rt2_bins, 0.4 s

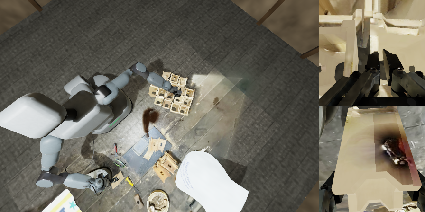R 524 -438 121, 41 -7 -91, 16 99 0, 67. L 341 773 145, 58 32 -75, 52 -85 3, 8. Camera 411 341 1449, -12 12 -98, 69 72 0

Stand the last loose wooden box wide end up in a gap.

0 116 157 171 145 146 115 190 126 126 152 128 128 128 200
